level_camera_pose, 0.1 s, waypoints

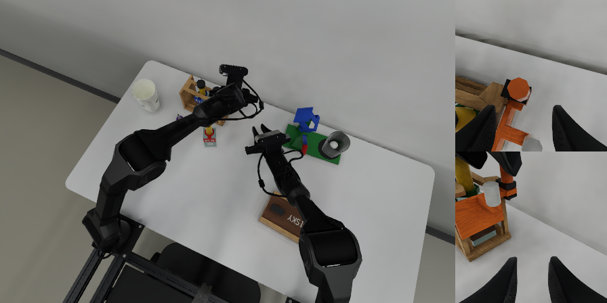R 105 764 356, -30 32 90, 95 0 32, 23. L 24 717 458, 7 82 57, 99 2 -15, 40. Camera 869, 0 94 34, 100 0 0
R526691339470532590595500532023 L506679365507582557599502485040

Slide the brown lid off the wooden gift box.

R535690323485560579599511511024 L513678348519586547588506453040
